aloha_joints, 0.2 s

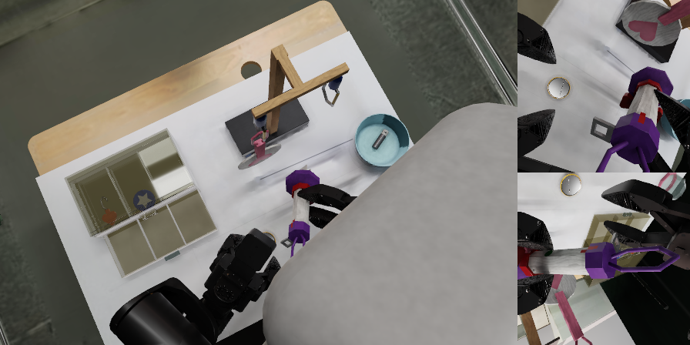R joints 22 -46 49 -103 41 -2 -20, 212 -57 148, 66 65 -37, 62 -21 75, 30. L joints -1 51 -62 -126 29 48 12, 170 59 100, 24 -45 -86, -88 -48 1, 60. Camera 157 65 1023, 16 -8 -98, -44 -90 0
[-0.017, 0.893, -1.083, -2.208, 0.514, 0.833, 0.204, 0.65, 0.383, -0.812, 0.847, -1.798, 0.712, -0.043, -0.353, 0.32]

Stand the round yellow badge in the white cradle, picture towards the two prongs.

[-0.020, 0.821, -1.113, -2.075, 0.469, 0.802, 0.201, 0.65, 0.351, -0.784, 0.867, -1.678, 0.787, -0.126, -0.499, 0.00]
